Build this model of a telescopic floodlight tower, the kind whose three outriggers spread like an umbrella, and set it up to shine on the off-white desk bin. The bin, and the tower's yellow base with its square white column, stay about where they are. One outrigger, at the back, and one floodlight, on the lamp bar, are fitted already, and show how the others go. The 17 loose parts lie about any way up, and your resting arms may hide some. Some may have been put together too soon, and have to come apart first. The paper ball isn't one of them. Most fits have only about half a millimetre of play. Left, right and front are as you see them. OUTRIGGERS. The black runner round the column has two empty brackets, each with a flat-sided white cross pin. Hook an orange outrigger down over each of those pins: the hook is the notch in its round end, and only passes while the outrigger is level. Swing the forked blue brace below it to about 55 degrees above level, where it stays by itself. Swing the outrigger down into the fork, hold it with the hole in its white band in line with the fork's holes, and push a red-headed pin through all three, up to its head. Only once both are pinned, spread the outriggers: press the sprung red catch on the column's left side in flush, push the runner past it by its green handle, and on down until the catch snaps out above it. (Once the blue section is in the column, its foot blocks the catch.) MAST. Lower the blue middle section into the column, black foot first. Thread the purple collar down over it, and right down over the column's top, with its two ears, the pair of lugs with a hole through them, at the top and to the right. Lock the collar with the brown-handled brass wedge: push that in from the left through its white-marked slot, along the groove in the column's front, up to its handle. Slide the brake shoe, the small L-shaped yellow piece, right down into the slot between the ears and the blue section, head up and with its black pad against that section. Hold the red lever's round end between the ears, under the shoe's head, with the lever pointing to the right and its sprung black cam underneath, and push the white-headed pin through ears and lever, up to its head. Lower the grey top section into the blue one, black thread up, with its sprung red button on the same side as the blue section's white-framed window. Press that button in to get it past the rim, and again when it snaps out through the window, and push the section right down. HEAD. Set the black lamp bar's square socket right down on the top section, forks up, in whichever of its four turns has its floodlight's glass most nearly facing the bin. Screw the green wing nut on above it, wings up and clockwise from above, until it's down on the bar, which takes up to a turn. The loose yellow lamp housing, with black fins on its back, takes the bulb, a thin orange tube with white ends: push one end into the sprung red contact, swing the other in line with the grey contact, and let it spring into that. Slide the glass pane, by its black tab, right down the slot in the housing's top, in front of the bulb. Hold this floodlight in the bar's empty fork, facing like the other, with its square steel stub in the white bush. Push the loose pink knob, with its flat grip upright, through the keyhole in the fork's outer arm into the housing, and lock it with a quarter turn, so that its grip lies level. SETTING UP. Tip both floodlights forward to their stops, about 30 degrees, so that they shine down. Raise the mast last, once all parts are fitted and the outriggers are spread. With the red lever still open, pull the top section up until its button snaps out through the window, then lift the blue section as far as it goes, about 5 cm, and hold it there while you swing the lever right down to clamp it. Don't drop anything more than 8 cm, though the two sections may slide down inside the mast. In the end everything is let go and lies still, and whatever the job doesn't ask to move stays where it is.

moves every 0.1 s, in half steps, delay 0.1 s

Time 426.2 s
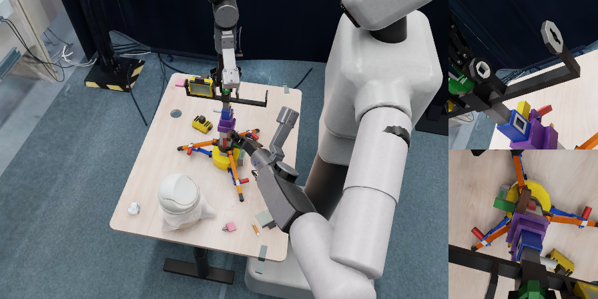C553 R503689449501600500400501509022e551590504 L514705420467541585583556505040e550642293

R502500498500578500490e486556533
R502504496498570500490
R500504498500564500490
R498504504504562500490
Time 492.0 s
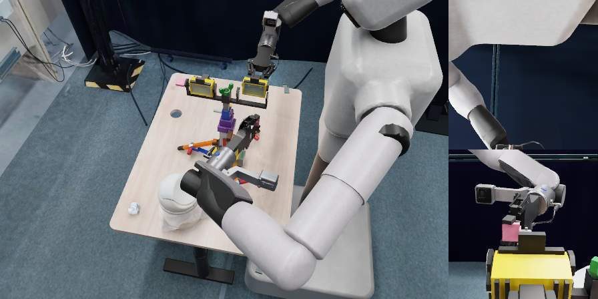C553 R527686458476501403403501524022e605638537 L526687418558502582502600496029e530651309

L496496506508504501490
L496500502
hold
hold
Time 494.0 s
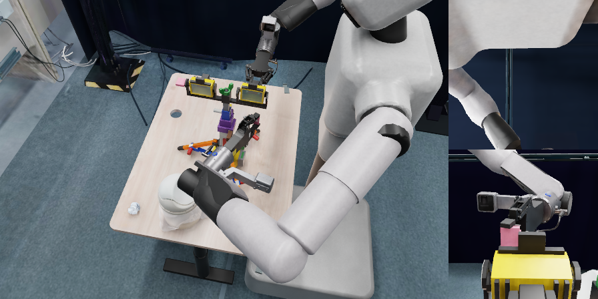C553 R525686451476501403403501524022e603641537 L526686419559499581501600500029e528652311

R499500490
R499500490
R498500494
hold
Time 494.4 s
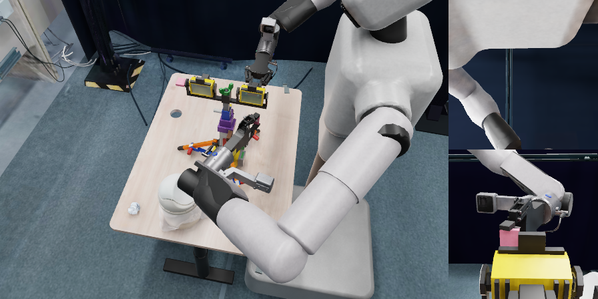C553 R525686450476501403403501524022e603641537 L526686419559499581501600500029e528652311

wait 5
R498500500
hold
R496500502
R494500502
R492500503
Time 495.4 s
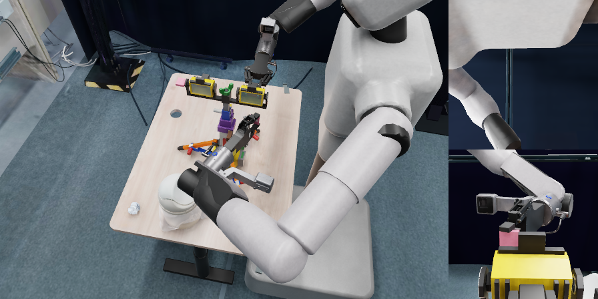C553 R524686449476501403403501524022e602642537 L526686419559499581501600500029e528652311

R494500504
R492500503
R494500504
R496500504
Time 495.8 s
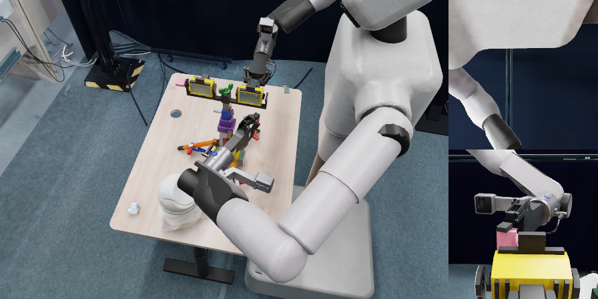C553 R523686449476501403403501524022e602642537 L526686419559499581501600500029e528652311

hold
hold
R498500502502502498490 L515500509
L533500518
L556500524
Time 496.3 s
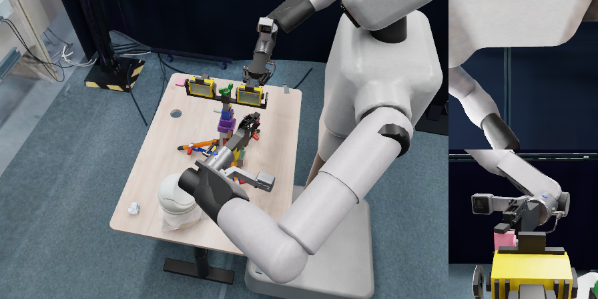C553 R523686449475502403403502525022e602642537 L528687421558500581501600500029e528652311

L568500529502504498490
L549498518e494492502
L549498518e494490502
L554496524
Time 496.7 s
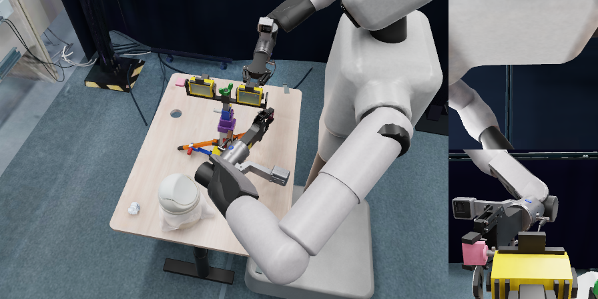C553 R523686449475502403403502525022e602642537 L537687425559499581501600500029e529652311

L547496517
L535498521
L528500528
L528498528
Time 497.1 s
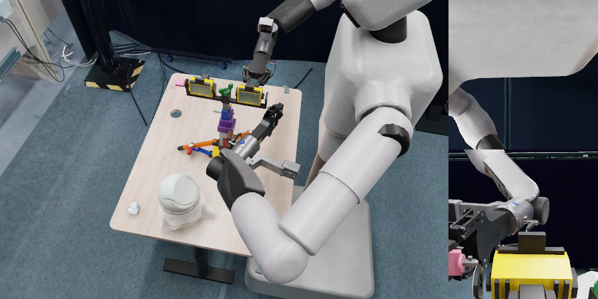C553 R523686449475502403403502525022e602642537 L544687429559499581501600500029e528652311

L518498525
L512498523
L509498519
L507498517
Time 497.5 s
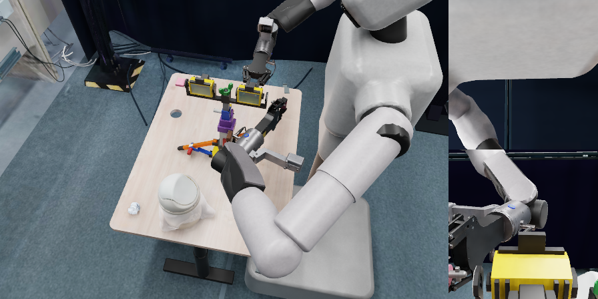C553 R523686449475502403403502525022e602642537 L547687435560499580501600500029e527654314

L505500514
L497500510
L491500507
L489498507e487496513
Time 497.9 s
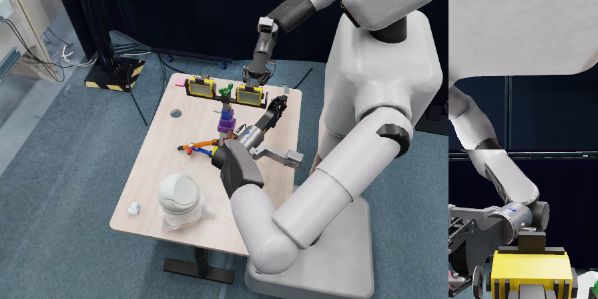C553 R523686449475502403403502525022e602642537 L546687437560499580501600500029e525654316

L494496506e489494511
hold
hold
L502498502
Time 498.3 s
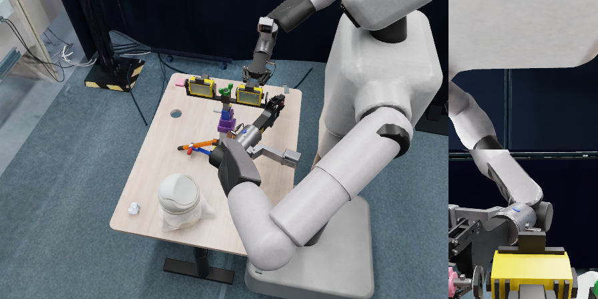C553 R523686449475502403403502525022e602642537 L545687437560499580501600500029e524654317

L502498502
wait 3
L500496502500500498490
L498494504498500496490
L496496504
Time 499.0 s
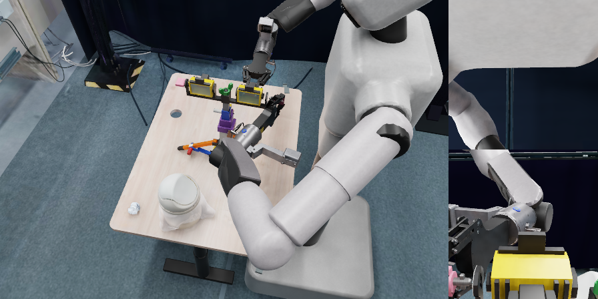C553 R523686449475502403403502525022e602642537 L545686438559498580503600500029e524654317

hold
hold
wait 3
L496502502
L494500502
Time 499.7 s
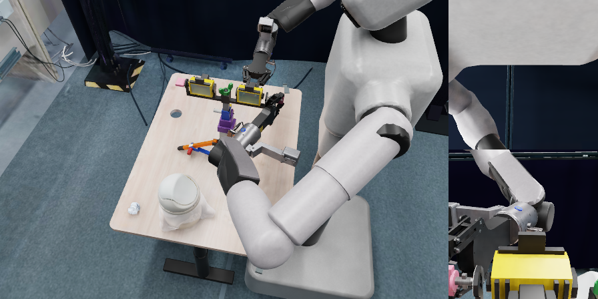C553 R523686449475502403403502525022e602642537 L544686438560498580503600500029e524654318

L492500501
L492498501
L490498503
L488498503
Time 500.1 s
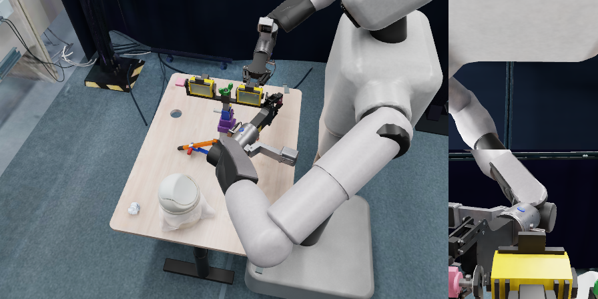C553 R523686449475502403403502525022e602642537 L543686439560498580504600499029e523654319

L488500503
L488500503
L490500503
L490500501
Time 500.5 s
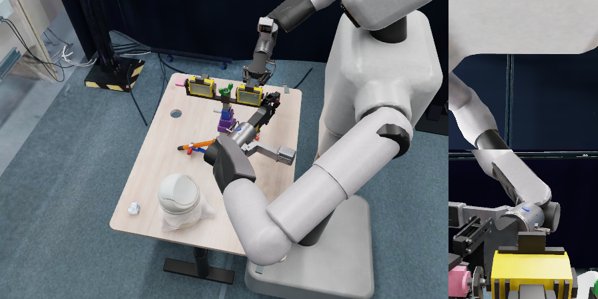C553 R523686449475502403403502525022e602642537 L541686439560498580503600500029e522654320

L492500501e492490505
L492500501e489488507
L496500502
hold
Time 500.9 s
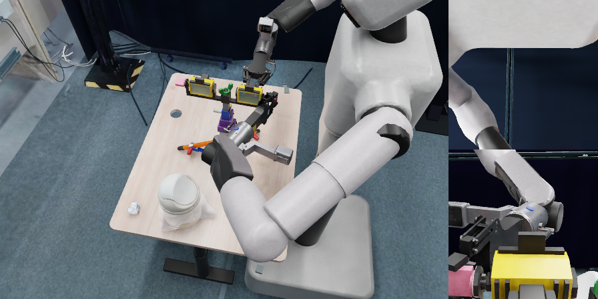C553 R523686449475502403403502525022e602642537 L540686439560498580503600500029e521652320

hold
hold
L498500500486500505490
L498498500469500510490
L498498500463500513490
